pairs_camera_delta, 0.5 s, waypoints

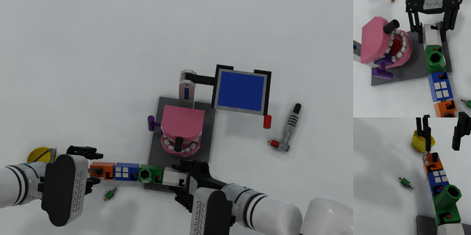R 3 112 992, -59 -16 79, 14 -99 -10, 29. L -147 90 954, 42 -4 91, -12 99 10, 33. Camera 1029, 0 -33 -94

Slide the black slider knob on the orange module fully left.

R: position x=+0 y=+0 z=+0 grip=-29 | L: position x=+5 y=+11 z=+11 rotation rx=+3.0 ry=-0.3 rz=-6.1 grip=-7
